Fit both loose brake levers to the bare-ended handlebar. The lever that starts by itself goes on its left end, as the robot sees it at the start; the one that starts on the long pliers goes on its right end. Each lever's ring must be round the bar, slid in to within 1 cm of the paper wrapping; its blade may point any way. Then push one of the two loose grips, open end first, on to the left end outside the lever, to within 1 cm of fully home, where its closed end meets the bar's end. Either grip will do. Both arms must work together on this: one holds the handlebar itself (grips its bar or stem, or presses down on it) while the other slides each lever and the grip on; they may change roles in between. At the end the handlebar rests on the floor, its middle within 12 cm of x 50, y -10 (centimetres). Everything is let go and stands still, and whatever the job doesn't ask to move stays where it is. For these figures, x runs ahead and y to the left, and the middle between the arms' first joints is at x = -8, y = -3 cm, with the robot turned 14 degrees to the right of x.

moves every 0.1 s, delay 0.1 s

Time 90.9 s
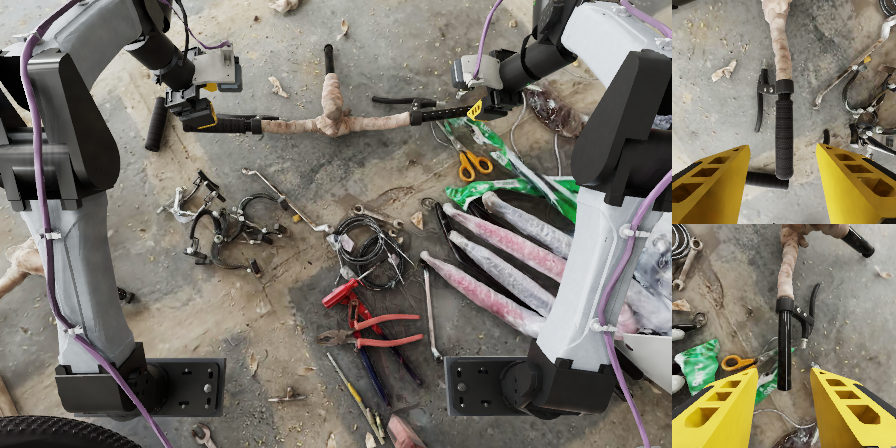C575 R567664355457590510490485598048 L444662351528596502509499400061

R499495502 L500497502
hold
R499503499
R499503499 L501500502
R499503499 L501500502
R500503499 L501500502
R500503499 L501500502
R500503499 L501500502
R499503499 L501500502
R499503500
R500503499
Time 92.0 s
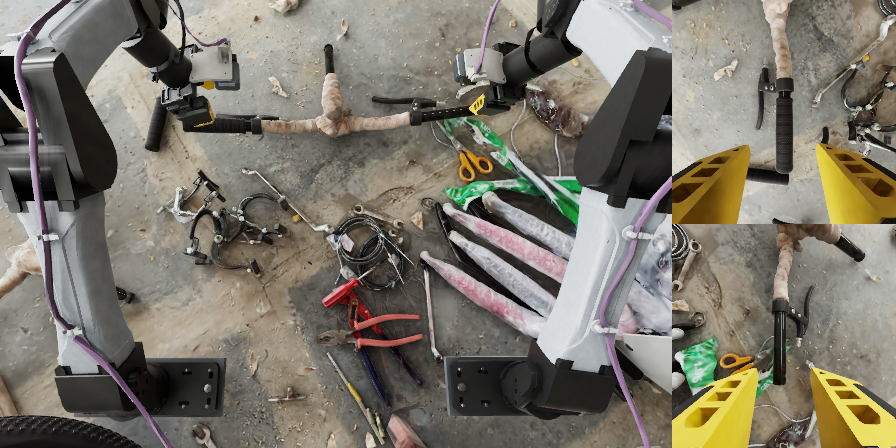C575 R567661356457589511489482598048 L443661351527596502509500400061

R500503499
R500503499
R500503499
R500502500
hold
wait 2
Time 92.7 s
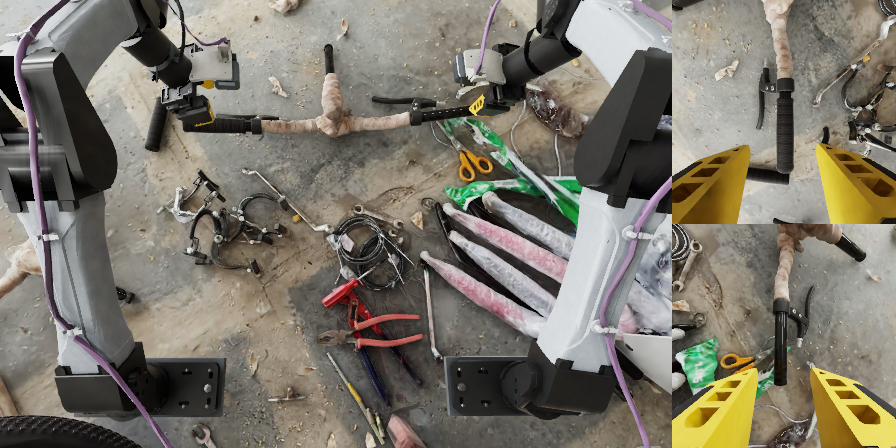C575 R567661356457589511489483598048 L443661351527596502509500400061

hold
hold
hold
hold
hold
